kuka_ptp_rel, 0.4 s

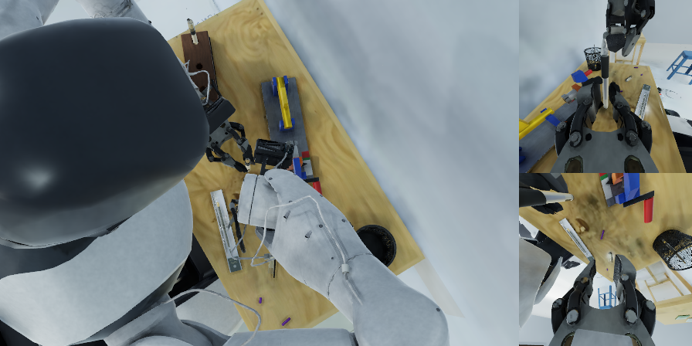R joints 26 -65 -48 -127 26 37 35, 236 -107 146, 3 4 -100, 77 -64 0, 31. L joints 39 -52 28 -84 48 6 52, 246 3 116, 26 -97 -1, -97 -26 0, 10. Camera 155 -197 1359, 8 14 -99, 86 -51 0

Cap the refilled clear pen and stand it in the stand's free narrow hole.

R: PTP_REL {A1 -8.21, A2 4.51, A3 -11.08, A4 1.06, A5 -13.39, A6 -1.80, A7 -7.06}
R: GRIP(32.0)
L: PTP_REL {A1 0.00, A2 -0.01, A3 0.02, A4 0.03, A5 0.00, A6 0.01, A7 0.07}
L: GRIP(0.0)
